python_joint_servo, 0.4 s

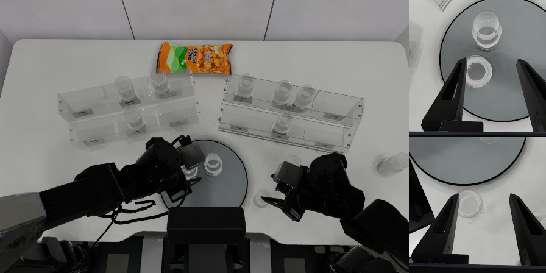R joints 39 71 -38 14 19 -19, 166 -142 116, 30 65 -69, 91 -42 -1, 53. L joints -58 90 -60 17 1 8, 201 37 130, 36 -56 -74, -88 -46 -8, 52. Camera 0 -1 865, 36 2 -93, 3 -100 -1
right.servo_j([0.672, 1.244, -0.668, 0.250, 0.335, -0.332])
right.gripper.move(0.053)
left.servo_j([-1.016, 1.577, -1.039, 0.291, 0.012, 0.133])
left.gripper.move(0.052)

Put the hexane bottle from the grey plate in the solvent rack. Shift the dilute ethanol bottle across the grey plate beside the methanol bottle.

right.servo_j([0.782, 1.242, -0.676, 0.271, 0.316, -0.325])
left.servo_j([-0.977, 1.587, -1.031, 0.268, 0.030, 0.127])
left.gripper.move(0.053)
